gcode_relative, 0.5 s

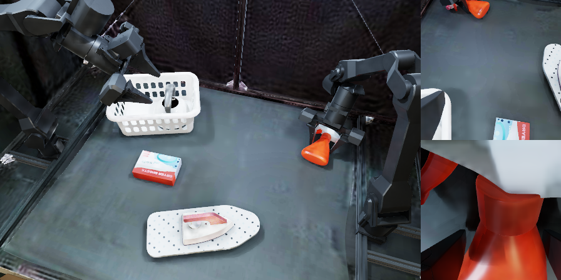R 227 -323 17, -40 14 -90, -33 -95 0, 56. L 63 116 295, 14 -74 -66, -98 -19 0, 86. Camera -405 -153 745, 61 17 -78, 27 -96 0

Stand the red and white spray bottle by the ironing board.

T1 G91 G1 X-22.0 Y7.5 Z-0.1 A2.7 B8.4 C0.0 S55.1
